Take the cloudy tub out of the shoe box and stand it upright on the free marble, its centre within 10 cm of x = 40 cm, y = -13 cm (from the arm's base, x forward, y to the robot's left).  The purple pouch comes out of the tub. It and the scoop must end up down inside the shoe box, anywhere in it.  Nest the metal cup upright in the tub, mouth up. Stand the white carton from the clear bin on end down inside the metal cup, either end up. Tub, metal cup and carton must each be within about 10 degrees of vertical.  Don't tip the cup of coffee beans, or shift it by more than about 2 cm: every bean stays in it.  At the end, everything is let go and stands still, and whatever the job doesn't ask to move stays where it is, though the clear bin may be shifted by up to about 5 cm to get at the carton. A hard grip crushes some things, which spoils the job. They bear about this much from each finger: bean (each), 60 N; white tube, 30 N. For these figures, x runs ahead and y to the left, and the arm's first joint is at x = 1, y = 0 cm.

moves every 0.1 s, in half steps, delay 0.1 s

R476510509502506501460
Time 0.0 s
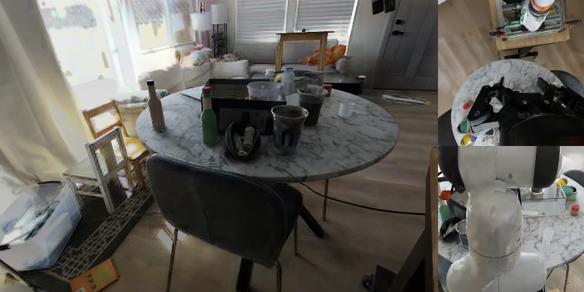C528 R605496413522595480426503433089e647408323

R452520519506514502460
R427530529507522504461
R410536536509526505471
R404536541509528505480
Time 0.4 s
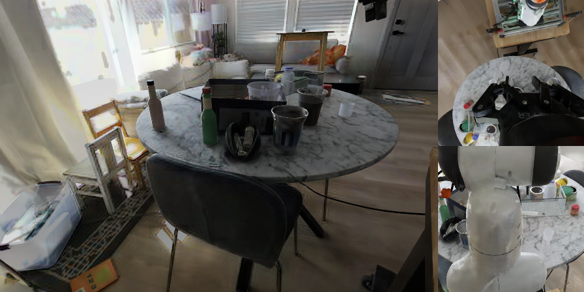C528 R599499414520596481422503437062e645408325

R429524533506522502489
R430524534506522502500
R423524536507526504500
R412528540509528505500
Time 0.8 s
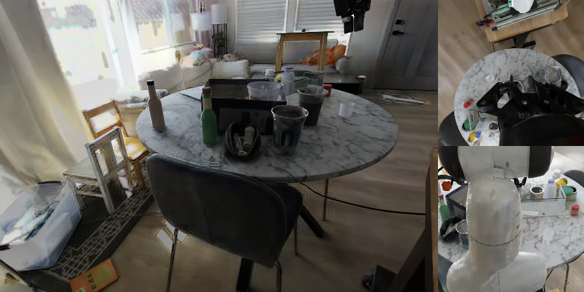C528 R589504419517597483416505446046e639409330

R430520532507522504500
R427524532507522504500
R422526535506526505500
R412528540508528507500
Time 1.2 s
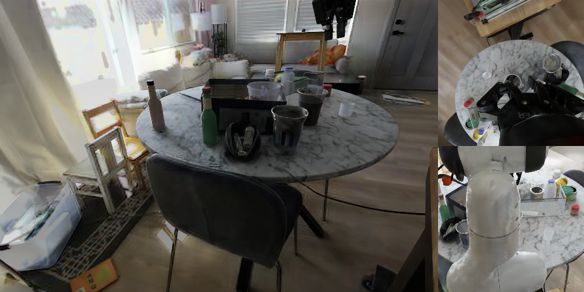C528 R579508423513598485411505455046e634410335

R429522533506522505500
R426524533506522502500
R420526537507526504500
R409530540509528505500
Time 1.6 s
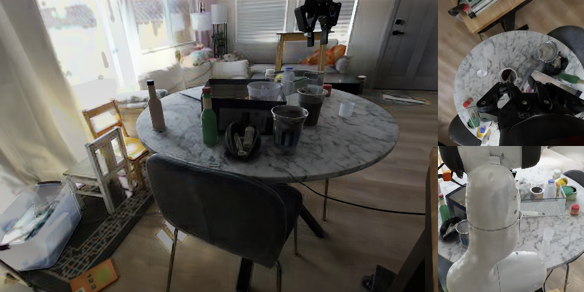C528 R568512427509599488406505466046e628413340

R427524532506522505500
R426526533505524504500
R423528536506526505500
R411530541509528505500
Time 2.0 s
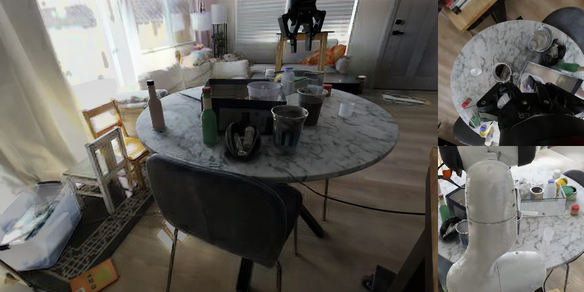C528 R559516431507599491403504476046e624415344

R429524533506522505500
R424528532506522505500
R422528535506524505500
R419528535506526505500
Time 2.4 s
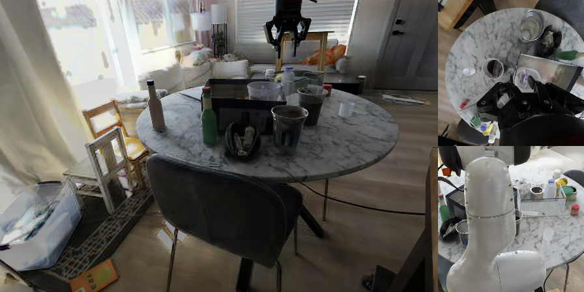C528 R550520435504600494401503486046e618418348

R430524532505522504500
R437522527505518504500
R445518526505516504500
R449516525505516504500
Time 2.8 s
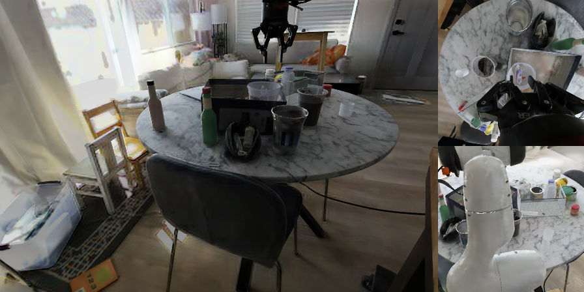C528 R541524438503600497400502495046e613422351

R455512521502514504500
R460512518502512504500
R466510515502510504500
R470508513502510504500
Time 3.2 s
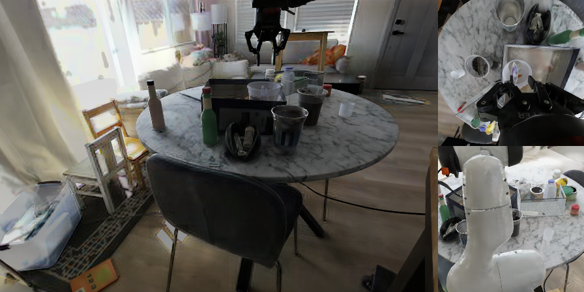C528 R536526441502600499400502500046e610425353

R470508511500510503500
R470506511500510503500
R471506512500508503500
R476506509500508503500
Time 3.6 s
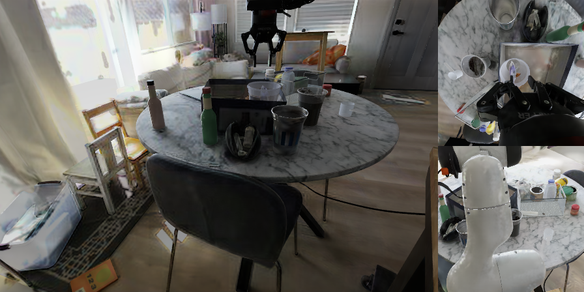C528 R534527442501600500400501503046e608426354

R481504507500506503500
R485502505
R486502504
R488500505
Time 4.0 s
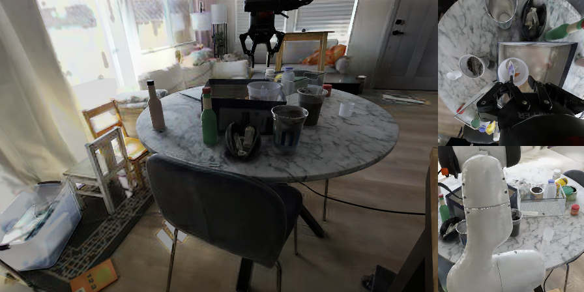C528 R533527442501600500400501504046e607427354

R488502505
R489502504
R492502503
R496502502
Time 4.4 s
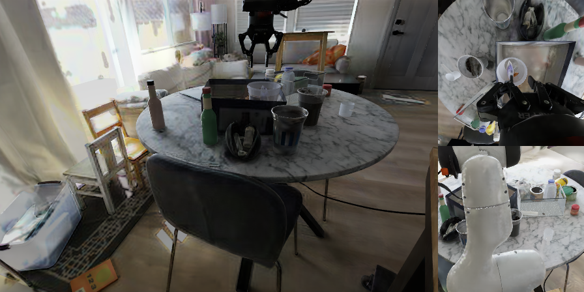C528 R531527443500600500400500506046e607427355

hold
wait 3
R513520503500496500500
R524542505500492500500
R536564507500488500500
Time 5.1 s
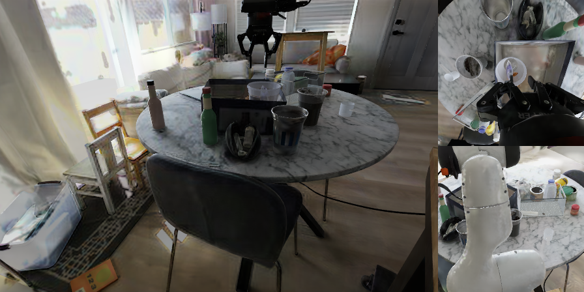C528 R531528443500600500400500506046e606428355

R546578508498484499500
R543568506498486499500
R537550503499488502500
R525544498499490502500
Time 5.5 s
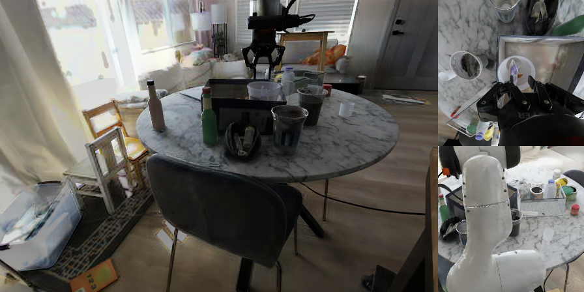C528 R536540445501600500400501502046e606430357

R518544495499492502500
R514550493499492502500
R511558494499492502500
R510550495499494502500
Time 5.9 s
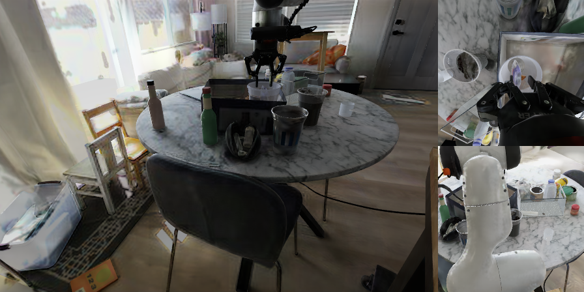C528 R537545445501600500400501501046e605431359

R508540494499494502500
R507522495499494502500
R508510494499494502500
R507502492499494502460
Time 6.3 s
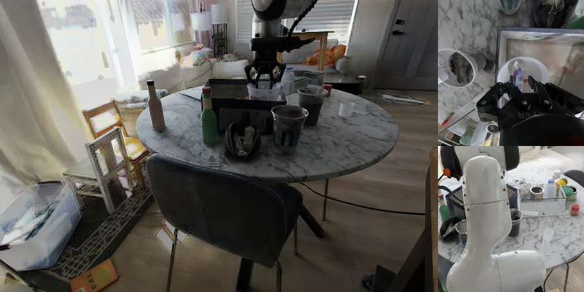C528 R537551445501600500400501500046e603433360

R507500492499494502460
R507500492499494502460
R507500492499494502467
R507500492499494502477
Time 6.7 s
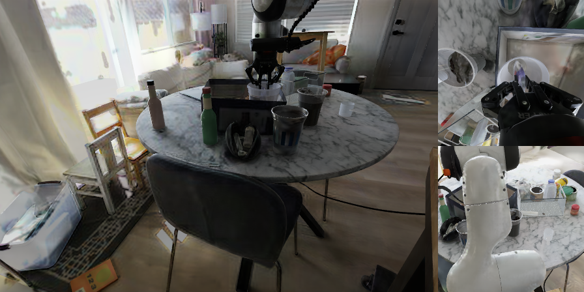C528 R537551445501600501400501499015e603433360

R507498492499496502485
R507498492499498502486
R507498492499500502486
R505498494
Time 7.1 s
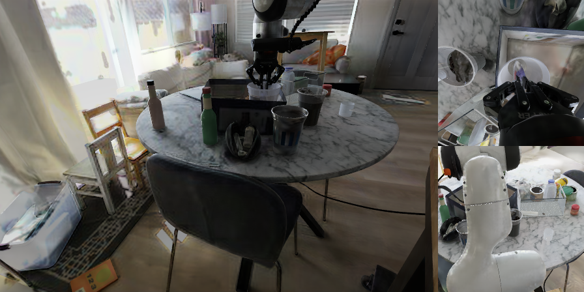C528 R537551445500600500400500498014e604433360

R504498495
hold
hold
R500472500
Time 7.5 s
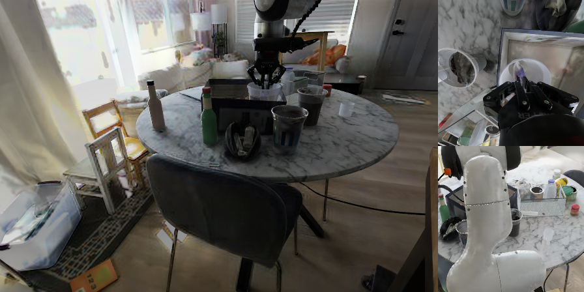C528 R538551444500600500400500498014e604432360

R500444500
R500402500
R503366497
R501342496
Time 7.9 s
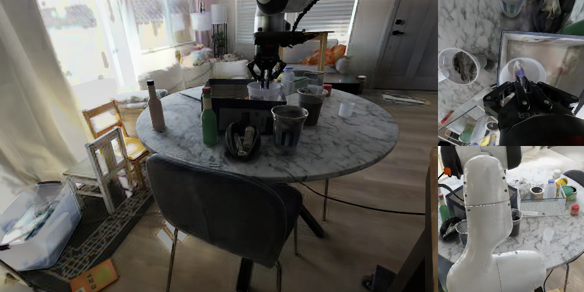C528 R537545444499600500400499498014e606430358

R500332497
R493344499
R487358502500500494490
R489408504501502493490
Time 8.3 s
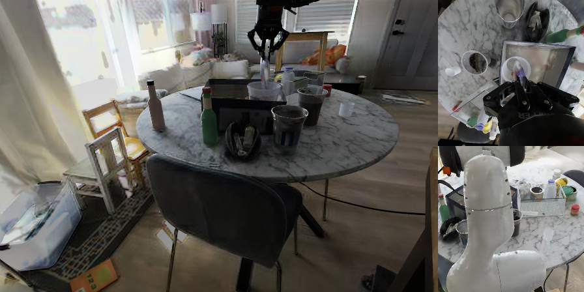C528 R536522443496600499400496497014e612424353

R492452506502502491490
R496484507502502491490
R499498510501504490490
R501498511501504490490
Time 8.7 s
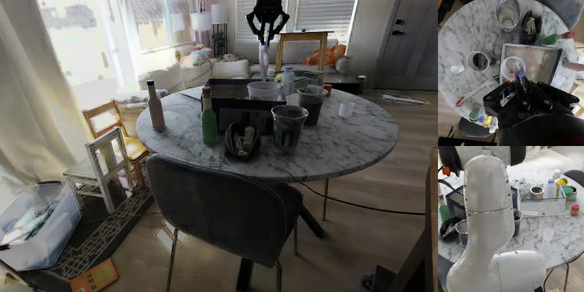C528 R535513442496600499400496496014e613422351

R499498513502504491490
R498498514504504493490
R497498513502504494490
R498498509
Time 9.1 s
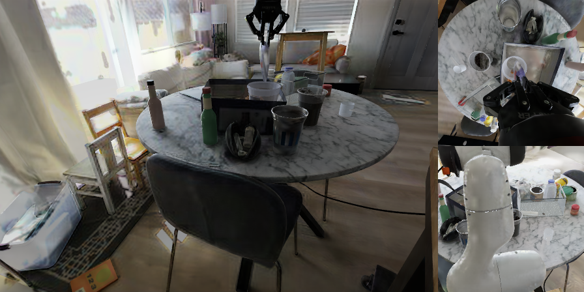C528 R535513443499600500400499497014e612423352

R499498507
hold
hold
hold
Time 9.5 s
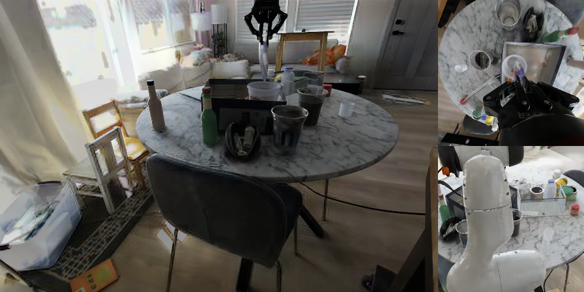C528 R535513444500600500400500498014e611424353

R501500496
R501500496
R501500496
R501500496
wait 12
R474496493
R444496488502502501490
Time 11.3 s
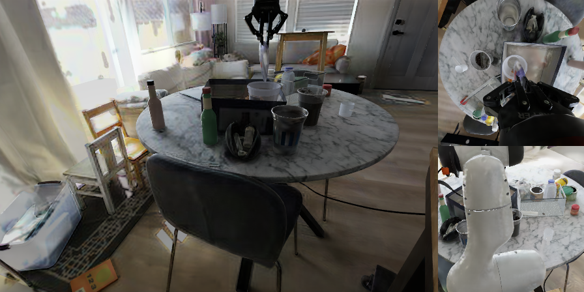C528 R535513443500600500400500498014e611424352

R418500484
R398506486500506500490
R393514492498506499490
R417518504
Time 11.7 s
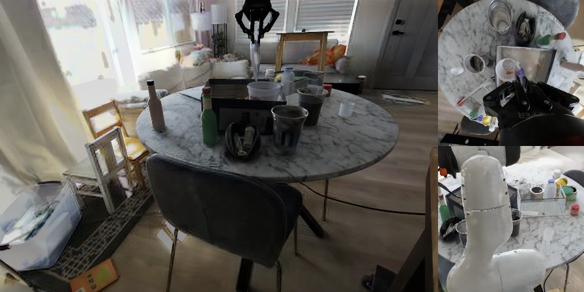C528 R526512438499600500400499499014e608425352

R420534510
R420544510498506499490
R410552506498506499490
R425544506
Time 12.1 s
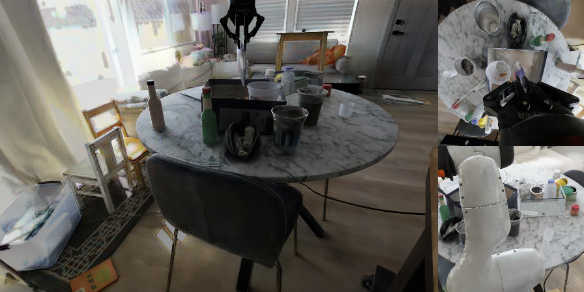C528 R515515437500600500400500501014e602430354

R431558506
R438570507497504500490
R438584507
R447570509
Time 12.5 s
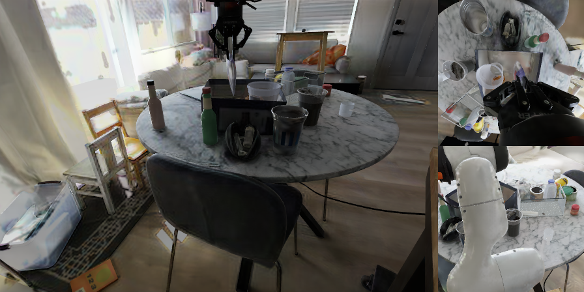C528 R507522435501600500400501502014e596436356

R451578513500504503490
R457584516502504504490
R461590514500504506490
R465578512
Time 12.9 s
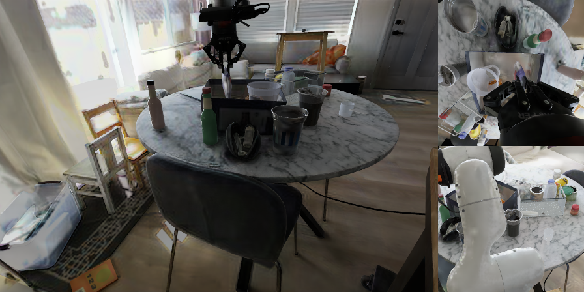C528 R504533434502600500400502503014e592441358

R471572512
R474562512
R477554511
R478548510
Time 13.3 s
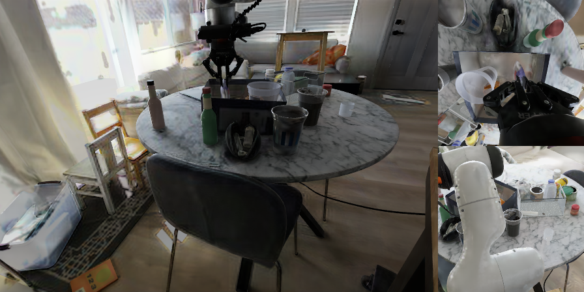C528 R502542435502600500400502503014e590445359

R479544508500502506490
R479538506500502506490
R482536505
R483536504
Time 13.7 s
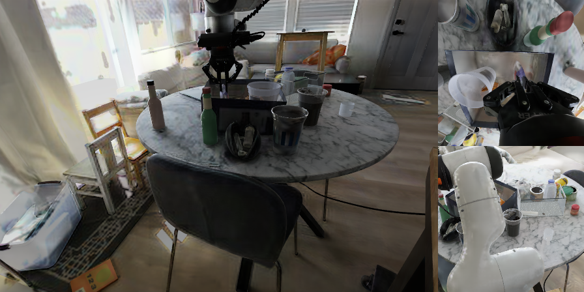C528 R502546435502600500400502503014e589447360

R485536505
R485536505
R485530505
R485526505
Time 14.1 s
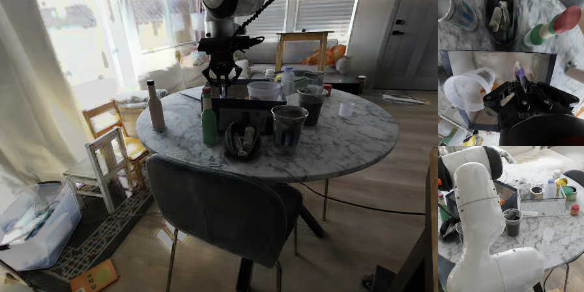C528 R501549435502600501400502503014e588448360

R485520505498502506531
R486518504498502506531
R485518505498502506530
R485518505498502506521
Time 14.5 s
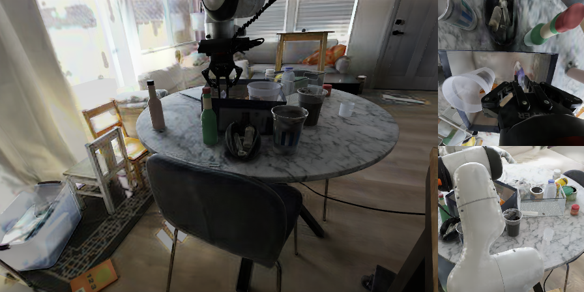C528 R501550435502600501400502503028e588448360

R488518505499502504513
R490514505
R493508505
R496502505
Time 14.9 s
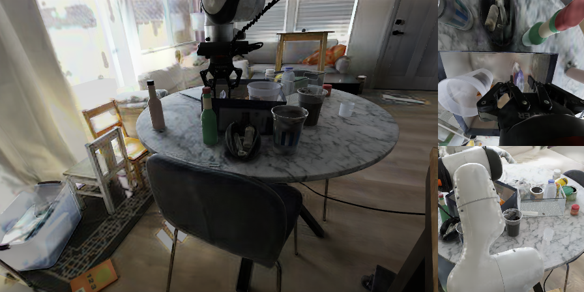C528 R500552435500600500400500504045e588449361

R496498505
R497496503
hold
hold
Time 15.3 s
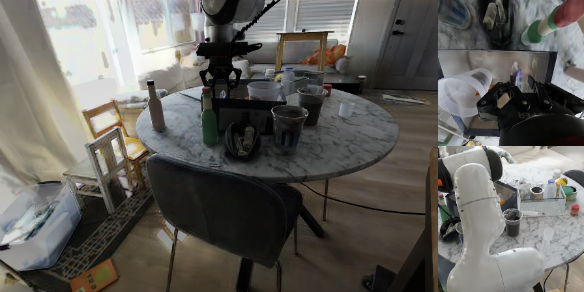C528 R499552436499600500400499505045e588450361

R503500497
R503502497
R504500498
R504500498
R504500498
R504500498
R504500498
R504500498
R504500498
R504500498
hold
R501470498
R501442498
R521406503500500500510
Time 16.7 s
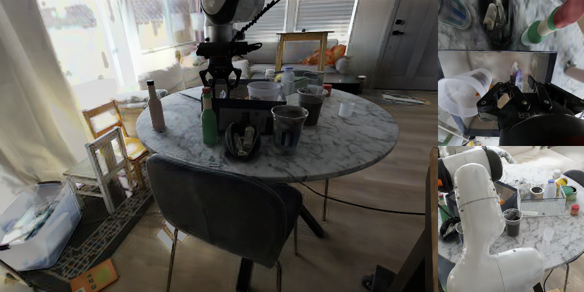C528 R499551436500600500400500505045e588450361

R543376508500500500510
R573396513500502500507
R595428516
R611464512
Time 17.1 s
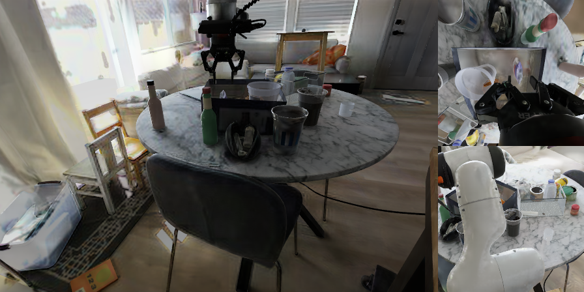C528 R505536439499600500400499506056e592443360

R589488501
R585500500
R582504503
R585504506503500503500
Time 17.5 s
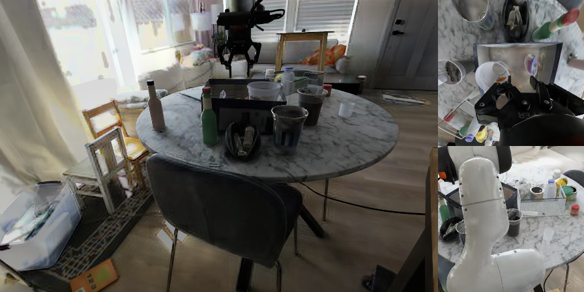C528 R516535441501600498400501507056e598437359

R573500505
R565498504
R555498501505498504500
R548500500505498504500
